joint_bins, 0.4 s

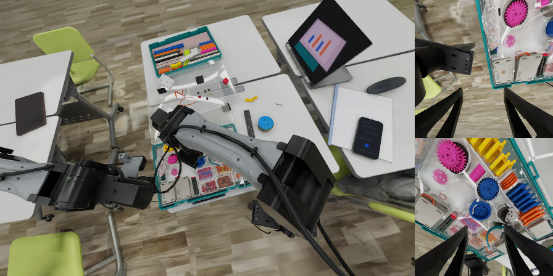R joints 64 112 90 -70 0 -7, 154 17 90, -2 -2 -100, 95 -31 -1, 59. L joints -89 61 49 -79 0 -103, 2 168 117, 0 1 -100, 24 -97 -1, 70. Camera 32 -94 618, 34 15 -93, 18 -98 -10

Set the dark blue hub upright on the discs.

130 130 123 134 129 130 153 128 128 128 127 128 128 179
